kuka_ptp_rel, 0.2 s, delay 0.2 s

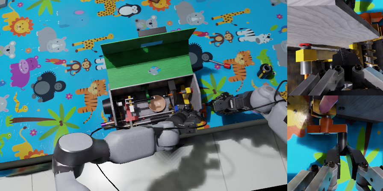R joints -31 36 -28 71 -5 7 -39, 509 -286 290, 34 39 -85, 92 3 39, 14. L joints 4 -81 80 -74 -30 28 -13, 509 -187 321, 55 -48 -68, -78 -3 -62, 0. Camera 105 84 1605, 35 -6 -93, -17 -99 0

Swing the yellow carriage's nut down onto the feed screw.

R: GRIP(8.0)
L: PTP_REL {A1 0.29, A2 0.09, A3 0.07, A4 -0.50, A5 0.03, A6 0.37, A7 -0.46}
